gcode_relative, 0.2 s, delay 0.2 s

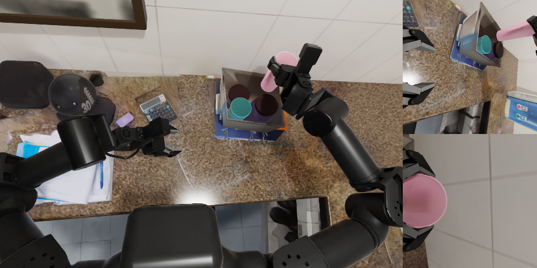R 615 -385 332, 87 -16 -46, -18 -98 0, 80. L 350 -9 242, 13 -75 -64, -98 -18 0, 60. Camera 161 -7 992, 27 -11 -96, -3 -99 11

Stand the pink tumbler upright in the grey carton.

T1 G91 G1 X0.2 Y-0.4 Z-26.3 A0.0 B0.0 C0.0 S62.1
T2 G91 G1 X0.0 Y0.0 Z0.0 A0.0 B0.0 C0.0 S60.1
